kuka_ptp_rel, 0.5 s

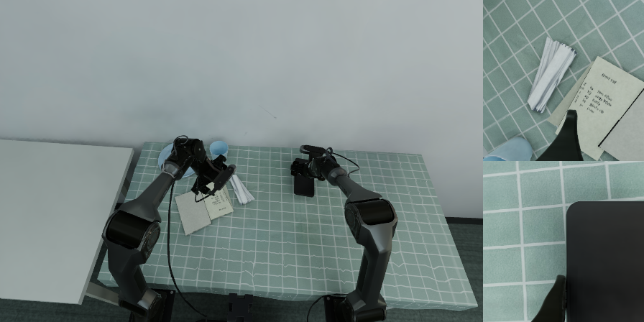R joints 13 121 -82 -6 30 18, 486 -207 53, 46 3 -89, -11 -99 -9, 78. L joints -17 105 -87 -18 70 112, 345 119 171, 2 -31 -95, -79 57 -21, 62. Camera -86 45 964, 56 0 -83, 4 -100 3

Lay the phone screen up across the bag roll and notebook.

R: PTP_REL {A1 2.90, A2 -5.88, A3 5.16, A4 12.20, A5 2.61, A6 2.27}
R: GRIP(67.5)
L: PTP_REL {A1 1.19, A2 -11.68, A3 9.98, A4 -12.61, A5 -1.08, A6 -0.57}
L: GRIP(74.6)
